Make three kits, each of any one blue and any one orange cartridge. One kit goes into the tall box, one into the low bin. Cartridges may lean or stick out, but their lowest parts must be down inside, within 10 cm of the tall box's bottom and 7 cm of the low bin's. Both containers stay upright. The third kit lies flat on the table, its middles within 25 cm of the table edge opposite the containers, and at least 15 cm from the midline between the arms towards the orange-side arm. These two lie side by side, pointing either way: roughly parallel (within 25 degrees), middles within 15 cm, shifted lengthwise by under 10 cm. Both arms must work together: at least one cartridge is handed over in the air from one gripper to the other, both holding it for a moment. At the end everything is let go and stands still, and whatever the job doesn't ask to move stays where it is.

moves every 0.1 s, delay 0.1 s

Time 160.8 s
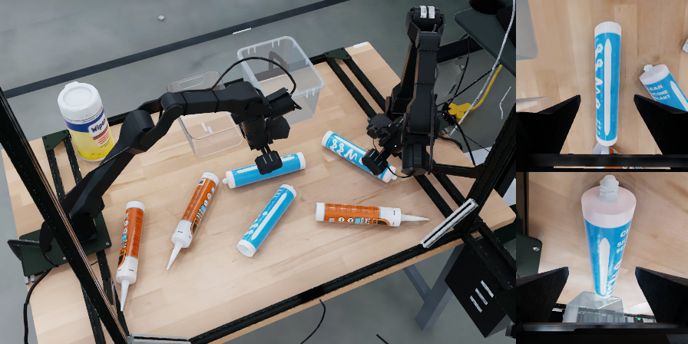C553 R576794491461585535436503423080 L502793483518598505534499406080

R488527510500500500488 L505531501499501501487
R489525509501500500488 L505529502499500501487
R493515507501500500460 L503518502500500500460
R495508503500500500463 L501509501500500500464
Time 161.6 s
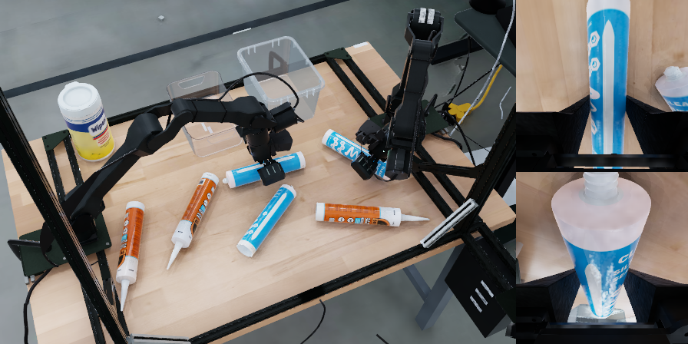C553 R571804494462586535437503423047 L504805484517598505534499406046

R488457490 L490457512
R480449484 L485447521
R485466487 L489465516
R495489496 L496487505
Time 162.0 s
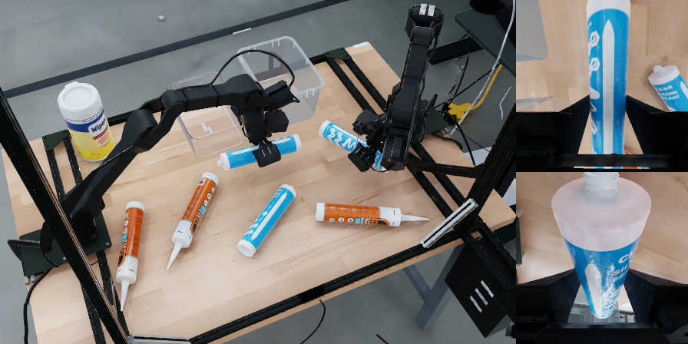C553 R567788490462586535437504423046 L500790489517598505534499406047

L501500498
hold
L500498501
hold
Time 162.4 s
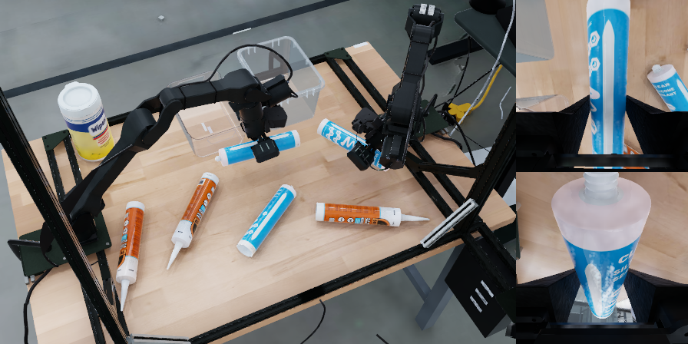C553 R566787489462586535437503422046 L500788490517598505533499406047

hold
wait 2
R494487506500502500490 L491491503501504502490
R489475511500503500490 L482483505502507505490
R487469514500503500490 L477478508502509506490
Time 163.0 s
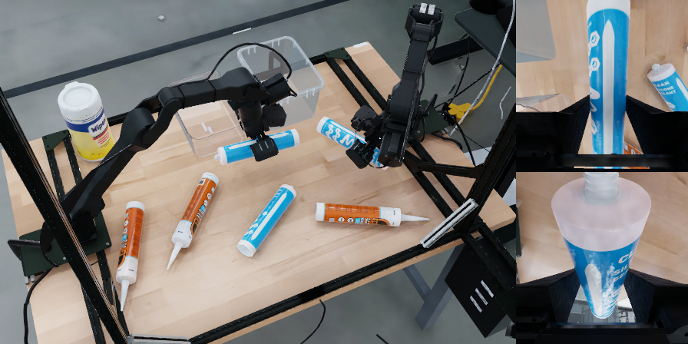C553 R565784491463586536435503424046 L498786490516599505531500405047

R487469515500502501490 L476479509502509506490
R487470515500503501490 L477483510502510505490
R486470516500503500490 L476484512502511504490
R484472517499503499490 L476487515502512504490
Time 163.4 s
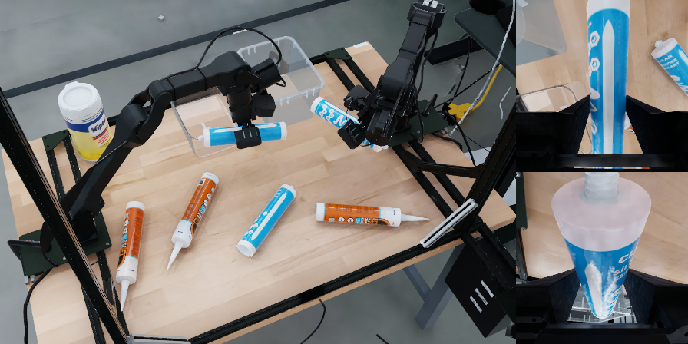C553 R560772496464585537432503427046 L489778494509599505518504402047

R484473518498503499490 L475489517502512504490
R483477520497504498490 L476490519502513504490
R482480522496504497490 L477491520502513503490
R481486526495505494490 L477492521503513502490
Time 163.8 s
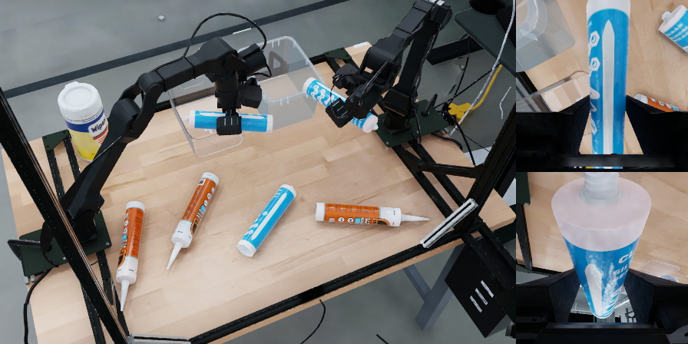C553 R553762504468587537428503430046 L480773501506600506500506400047

R481489527494505493490 L477493522503513502490
R481493529493506492490 L479494523503514502490
R480496529493506491490 L480494524504515502490
R481500529493506490490 L481496525504515501490
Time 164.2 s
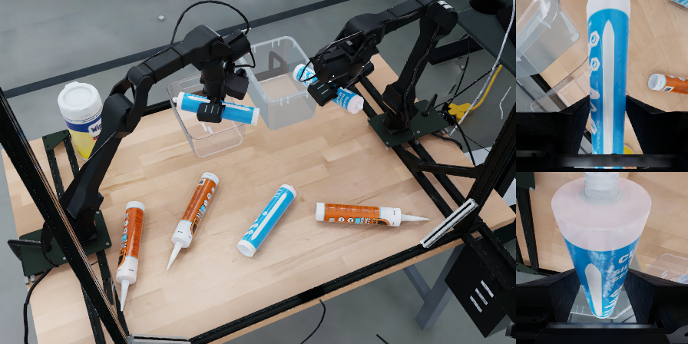C553 R545758515481593531423506436046 L471770510506599509481510402047

R482501529493505491490 L481497526504515501490
R482504529493505491490 L483499527505516501490
R482506529492506492490 L485500527505517501490
R482509528492506492490 L488504526505517501490
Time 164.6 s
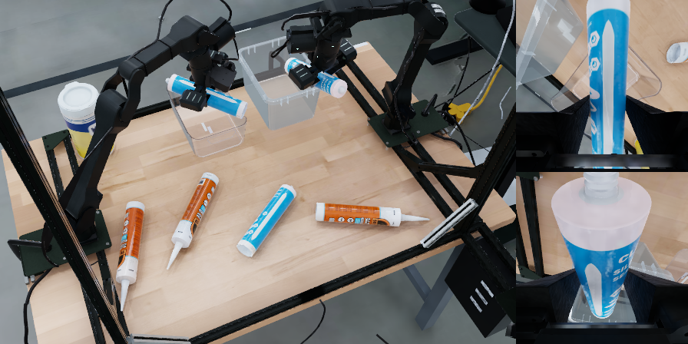C553 R538759527496597522419510442046 L464769520508599513460515409047

R481510528492505493490 L490507525505517502490
R482512527493505495490 L494511521505517503490
R482513526493505496490 L497514518504517504490
R482515525493505497490 L501517513504518505490
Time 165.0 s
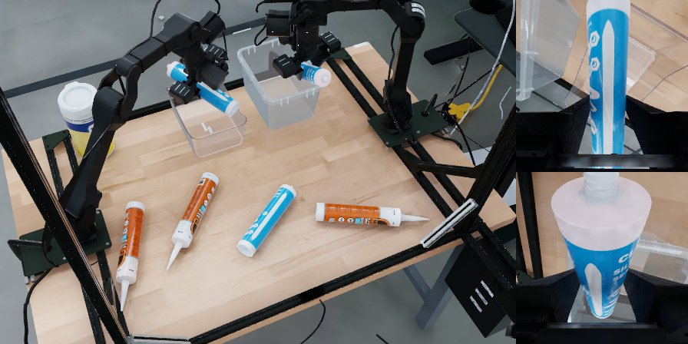C553 R531764538507599511416512448046 L461772529510598518440520423047

R482517525493505498490 L504519510503517505490
R484521523494505500490 L508522507503517506490
R485523521495505501490 L510523505503517506490
R491515512497503501490 L506516502502510504490
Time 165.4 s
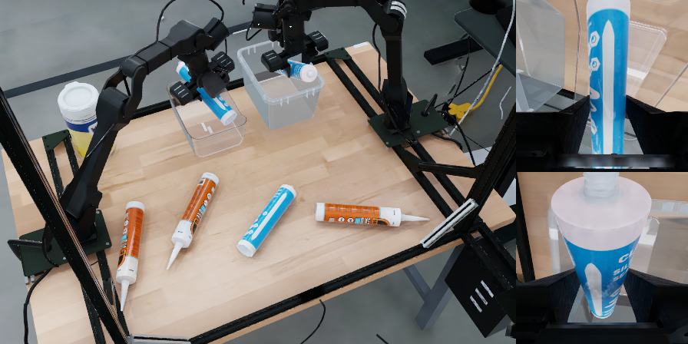C553 R524772548510600502412510454046 L463780532508598519422518440047

R494515506498502501490 L506515501501508503490
R495517505499502502490 L506516501501509503490
R497520505498502502490 L506517501501509503490
R497513503499502502490 L504512500501506502490
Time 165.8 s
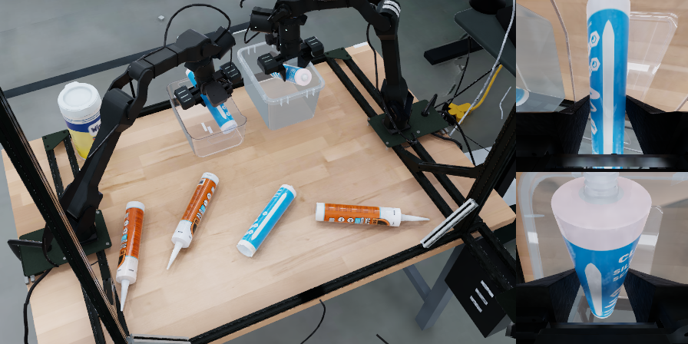C553 R522779551508600499410507457046 L466787532506598520414516452047

R499510501 L503510501501504501490
R499510501499501502490 L503510501500504501490
R499510500 L503509501500504501490
R499507501500501502490 L503507501500504501490
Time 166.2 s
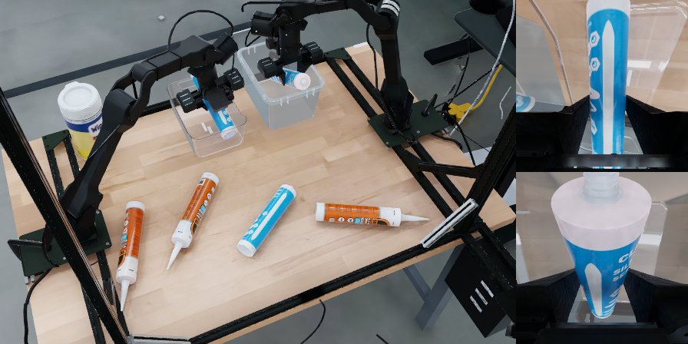C553 R522784551507600498409505459046 L467791533506598521411515457047

R500506499 L502506501500503501490
R499505500 L501506500
R499505500499501501490 L502505500501502501490
R499504500 L502506500
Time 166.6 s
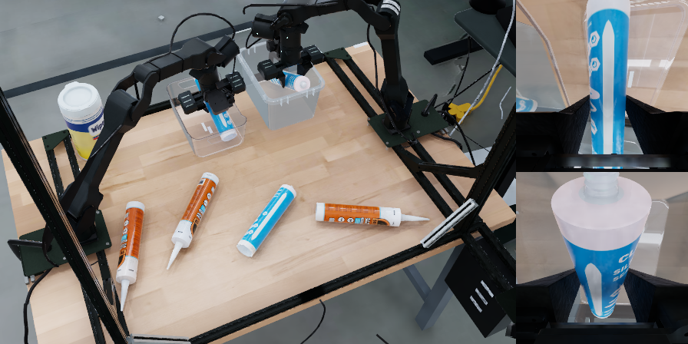C553 R522786551505600498409504459046 L468793533506598520409514461047

R500504500500501501514 L501504501500502500514
R500504499500500500514 L499504501500501500513
R500503499500500500511 L499502500500500500511
L499503499
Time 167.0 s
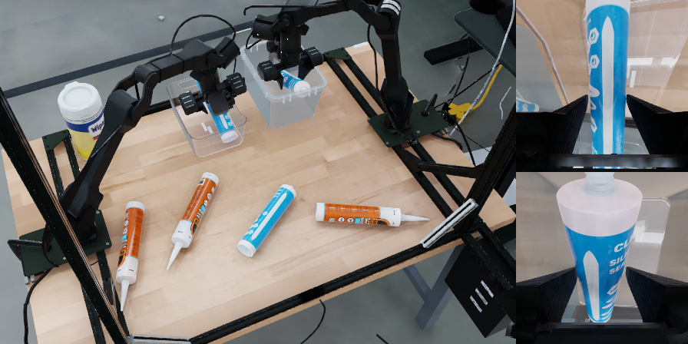C553 R522787551504600498408503460058 L468794533506597522408514463058

L500502499
hold
L499502500
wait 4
R501487496499497500500 L500493494499502500500
R502475491499493499500 L500488486499504501500
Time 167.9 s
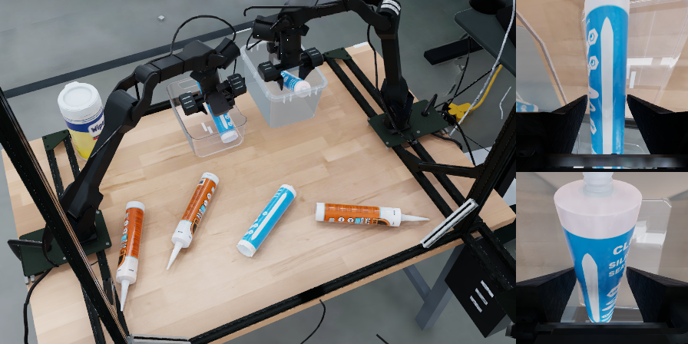C553 R522787551504600498408503460058 L468794533506598521408514463059

R502468485500491499500 L499483482499505501500
R502469482500491500500 L499484480498505502500
R504471480499491501500 L498486480498505502500
R506473477499491500500 L496487479498505502500
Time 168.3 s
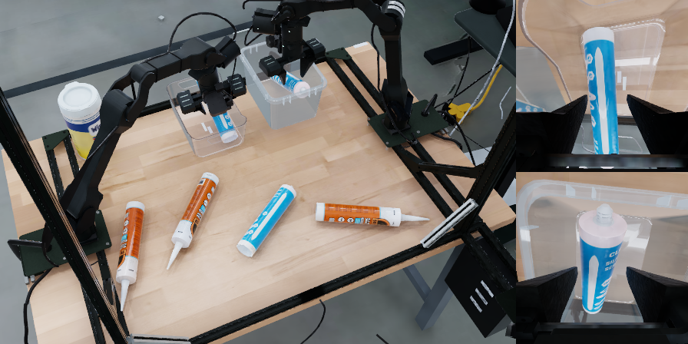C553 R523775546506600498413504450058 L468788526505598519406511468059

R508477473499490500500 L497487478499506501500
R509480471498490500500 L497487478499506501500
R511486469498491500500 L496488477498506502500
R511490468499491500500 L497488477498505502500
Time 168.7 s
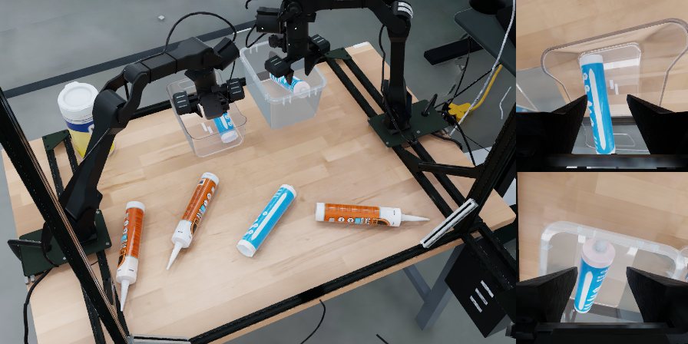C553 R526767535507600497421503439058 L467783517505599516404509475059

R512496466499491500500 L496490477498505502500
R513500466499491500500 L497490476498506501500
R513504466499491499500 L496491476499506501500
R513506466500490499500 L496492476499506501500
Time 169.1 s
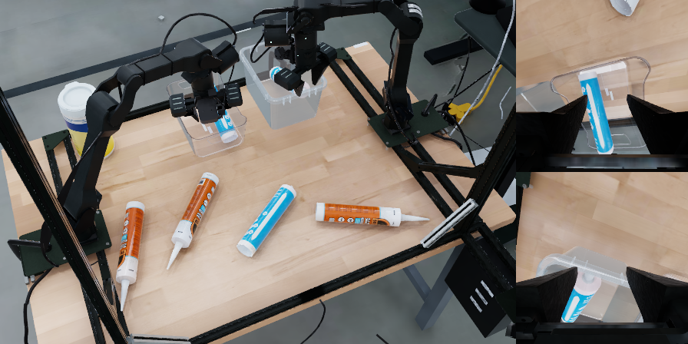C553 R532765522508600497429503429058 L466778508504599513402506482059

R513507467499491499500 L496495475498506502500
R512508467499491499500 L496496475498506502500
R512509467499492499500 L497498475498506502500
R512510468499491499500 L497501475498506501500
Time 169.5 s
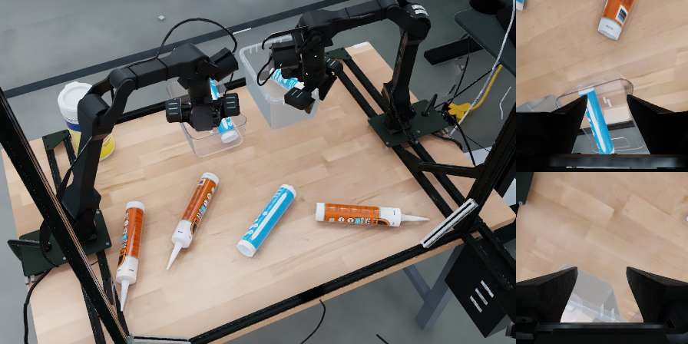C553 R537768510510599497439504421058 L464776498503599511401504490059

R512511468499491499506 L497504474498506501505
R513511468499491499506 L496505475498506501505
R513511467499492500507 L497507475499506501506
R513511467499492499500 L497508476499506501500
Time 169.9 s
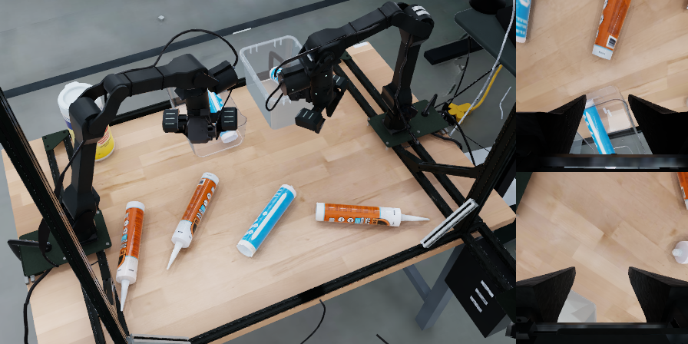C553 R542772497512599498449504414064 L463777487502600508400502499063

R513512467500491499505 L498508476498506501505
R512512467499491499500 L497509477498505501500
R512512467499491499505 L498510476498506500505
R513511468499492499500 L498510476499506500500
